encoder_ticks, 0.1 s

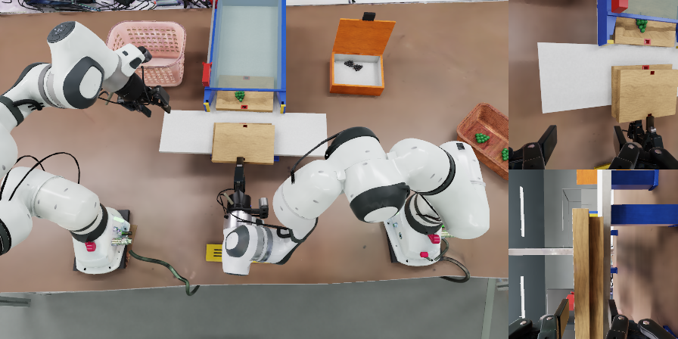R joints 87 47 15 -103 -85 77 -119, 172 48 147, 100 -3 -2, -2 -1 -100, 46. L joints -24 -46 -10 -156 -28 118 -14, 265 277 332, -2 -35 -94, -5 -94 35, 66. Camera -304 -4 1267, 38 1 -93, -2 -100 -1
3042,2578,2220,872,1080,2922,689,46,1777,1519,1937,272,1730,3386,1884,66

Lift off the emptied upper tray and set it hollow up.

3046,2571,2223,867,1093,2906,689,6,1777,1519,1937,272,1730,3386,1884,65
